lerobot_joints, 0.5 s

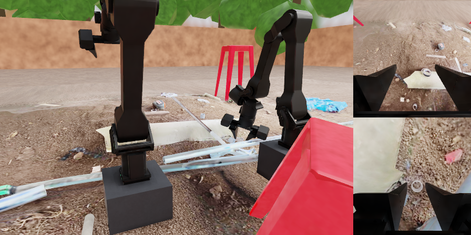R joints 5 95 21 7 9 53, 262 -255 33, 39 -13 -91, -72 -65 -22, 39. L joints 0 71 74 -44 0 0, 355 250 378, 76 0 -64, 0 -100 -1, 86. Camera -484 335 372, 90 -36 -26, -37 -93 0
{"right_j1.pos": 4.6, "right_j2.pos": 95.5, "right_j3.pos": 21.1, "right_j4.pos": 7.1, "right_j5.pos": 9.1, "right_j6.pos": 53.1, "right_grip.pos": 46, "left_j1.pos": 0.1, "left_j2.pos": 70.6, "left_j3.pos": 74.1, "left_j4.pos": -43.8, "left_j5.pos": -0.4, "left_j6.pos": 0.2, "left_grip.pos": 100}

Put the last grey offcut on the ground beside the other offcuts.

{"right_j1.pos": 4.8, "right_j2.pos": 88.0, "right_j3.pos": 22.7, "right_j4.pos": -1.8, "right_j5.pos": 8.9, "right_j6.pos": 52.6, "right_grip.pos": 44, "left_j1.pos": -3.3, "left_j2.pos": 73.9, "left_j3.pos": 74.4, "left_j4.pos": -41.3, "left_j5.pos": -2.9, "left_j6.pos": -3.6, "left_grip.pos": 100}
